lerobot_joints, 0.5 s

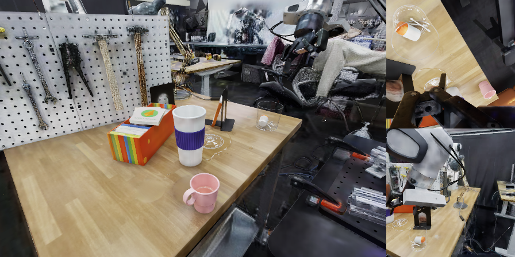R joints -22 -3 -11 -140 23 111 -110, 353 -123 232, -13 51 -85, -86 37 35, 87. Camera 111 532 346, 67 -58 -46, -67 -75 -2
{"j1.pos": -22.0, "j2.pos": -2.8, "j3.pos": -10.5, "j4.pos": -139.8, "j5.pos": 23.4, "j6.pos": 111.0, "j7.pos": -109.7, "grip.pos": 100}

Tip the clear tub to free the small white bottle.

{"j1.pos": -32.2, "j2.pos": 9.9, "j3.pos": -4.8, "j4.pos": -135.8, "j5.pos": 33.8, "j6.pos": 112.3, "j7.pos": -142.2, "grip.pos": 100}
